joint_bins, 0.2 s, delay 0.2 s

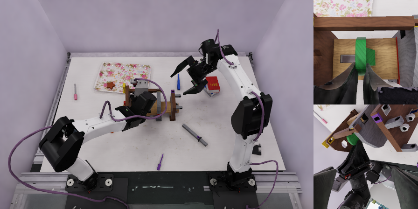R joints 15 113 112 -70 -32 61, 375 -84 220, 14 57 -81, -61 -59 -53, 85. L joints -46 88 53 -5 -39 -29, 336 89 122, 86 0 -50, 1 -100 1, 14. Camera -189 24 952, 53 -1 -85, 0 -100 0

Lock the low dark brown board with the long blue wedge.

131 127 131 134 140 120 255 128 128 128 128 128 128 0
